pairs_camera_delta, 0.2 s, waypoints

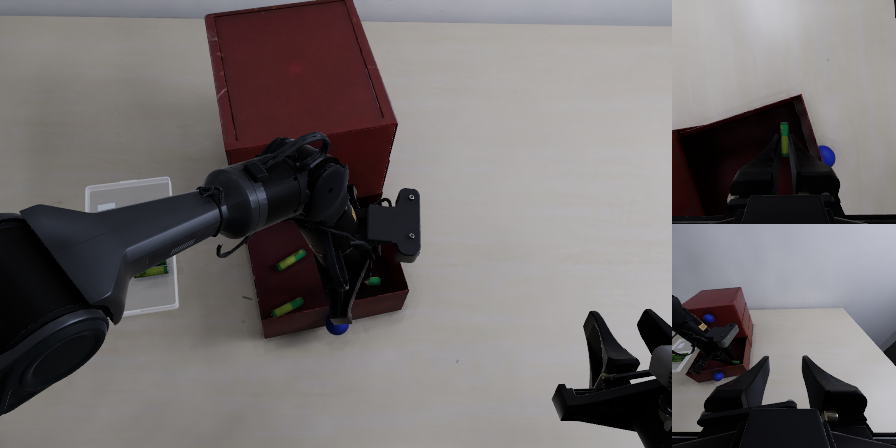R 245 89 507, -7 -62 78, 100 -1 9, 41. L 28 64 718, 26 48 84, -5 87 -48, 9. Camera 722, 5 -46 -89

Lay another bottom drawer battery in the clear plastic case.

R: position x=+0 y=+0 z=+0 rotation rx=-0.1 ry=+0.0 rz=+0.0 grip=+1 | L: position x=-2 y=-14 z=-64 rotation rx=+3.4 ry=-4.2 rz=+1.5 grip=-9
